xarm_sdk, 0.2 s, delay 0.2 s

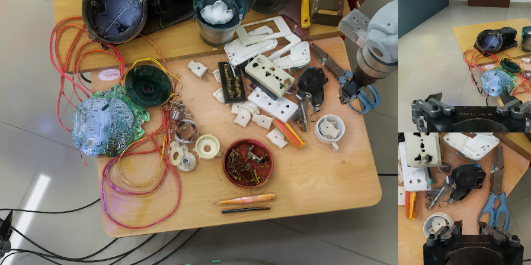R 463 -357 69, -1 0 -100, 56 -83 0, 26. L 300 347 249, 79 -18 -59, -25 -97 -4, 104. Camera 132 8 1073, 28 -4 -96, -14 -99 0
right.set_servo_cartesian([463.1, -357.3, 68.9, -179.8, 0.5, 34.4])
right.set_gripper_position(215)
left.set_servo_cartesian([300.2, 346.9, 248.8, -176.5, -53.7, -17.4])
left.set_gripper_position(850)

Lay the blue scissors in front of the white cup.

right.set_servo_cartesian([506.0, -377.9, 68.3, -179.7, 0.3, 27.6])
right.set_gripper_position(212)
